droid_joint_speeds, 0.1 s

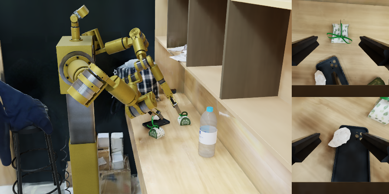R joints -45 104 30 -76 3 81 45, 415 118 35, 55 37 -75, 56 -83 1, 89. L joints -19 98 41 -78 -89 59 -105, 538 64 91, 48 1 -88, 5 -100 1, 89. Camera 81 -1767 868, 13 93 -34, 99 -14 0

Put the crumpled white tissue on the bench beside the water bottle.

[0.00, -0.01, 0.00, 0.01, 0.00, -0.02, 0.00, 0.21, 0.00, 0.00, 0.00, 0.00, 0.00, 0.00, 0.00, 0.00]
